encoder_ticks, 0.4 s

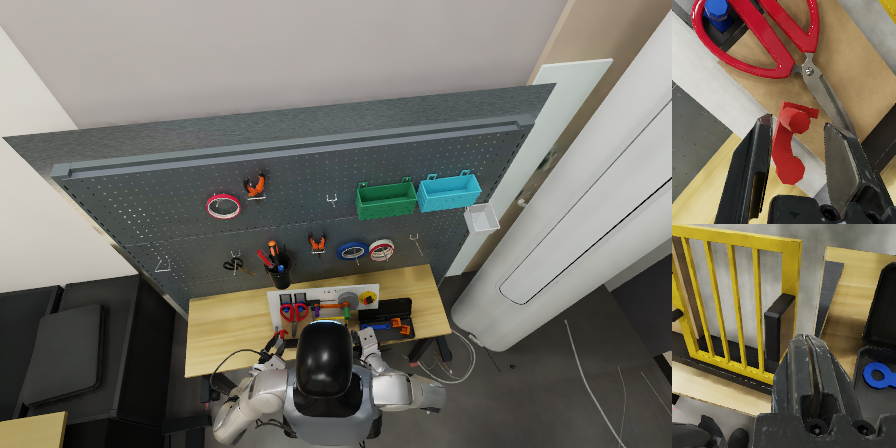R joints -12 -42 69 1 44 -24 -22, 233 -65 117, 79 46 -40, 44 -89 -13, 0. L joints 20 41 -15 17 26 -43 20, 197 179 125, 91 -38 -19, -40 -61 -68, 31. Camera -149 -17 1328, 57 2 -82, 4 -100 0
1909,1569,2832,2063,2551,1776,1794,0,2277,2512,1877,2243,2339,1558,2276,31

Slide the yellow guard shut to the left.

1869,1744,2851,2120,2493,1865,1689,0,2246,2498,1870,2248,2326,1588,2253,30
